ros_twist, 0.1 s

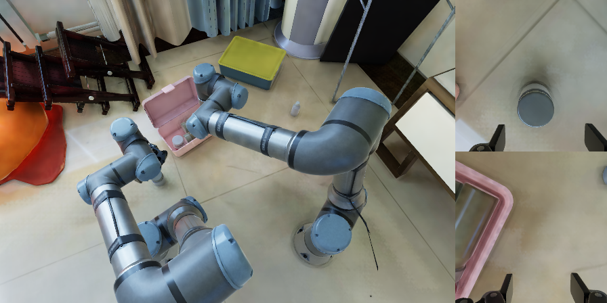R 443 68 137, -12 -7 -99, -43 -89 12, 61. L 279 325 125, 0 0 -100, -91 42 0, 80. Camera -150 27 1075, 47 -1 -88, -3 -100 -1

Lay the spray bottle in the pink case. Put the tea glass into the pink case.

right_twist: {linear: {x: -0.050, y: -0.253, z: 0.011}, angular: {x: 0.10, y: 0.00, z: 0.71}}
right_gripper: {position: 0.055}
left_twist: {linear: {x: -0.004, y: 0.004, z: 0.001}, angular: {x: 0.00, y: 0.00, z: 0.00}}
left_gripper: {position: 0.079}
